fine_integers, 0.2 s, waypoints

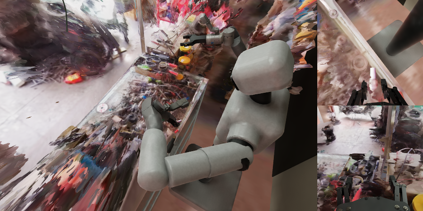R 470 -344 250, 94 22 -27, 23 -97 -1, 72. L 293 57 19, -30 -47 -83, -85 53 0, 28. Camera 121 545 865, 30 -51 -80, -86 -51 0
46992,-34409,25044,-23787,-2614,-17986,7240,29306,5654,1945,12631,-22724,3799,2791

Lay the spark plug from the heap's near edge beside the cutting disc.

46992,-34409,25044,-23787,-2614,-17986,7240,29354,5606,1416,12652,-22720,3805,2695
